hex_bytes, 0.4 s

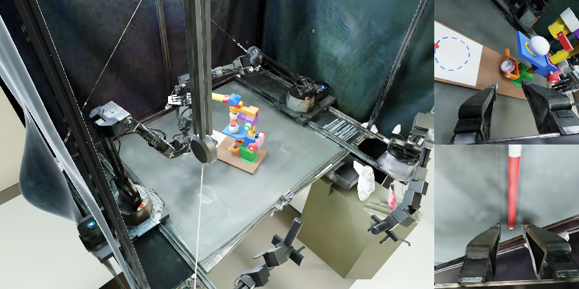R -163 1003 1245, -3 97 25, -99 0 -11, 30. L -25 906 911, 68 40 61, 69 -64 -35, 38. Camera 1017, 0 71 71, 100 0 0

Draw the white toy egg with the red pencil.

80080080080080080088484A75C7E48517BA99D5EA
